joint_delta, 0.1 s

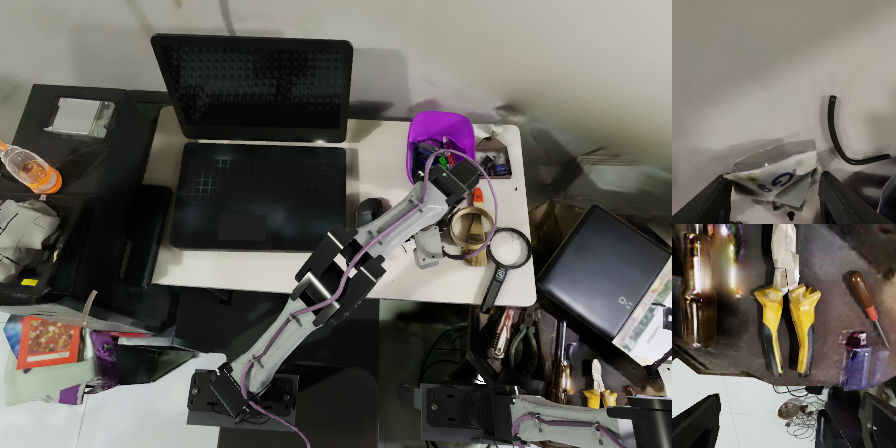R joints -88 104 65 -51 0 -87, 12 -541 151, 0 1 -100, -1 -100 -1, 72. L joints -44 145 125 -70 -4 116, 360 -100 129, 6 5 -100, -34 94 3, 44. Camera 56 58 1003, 33 1 -94, 6 -100 1

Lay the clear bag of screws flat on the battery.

R500500500500500500501 L499489513505499500496
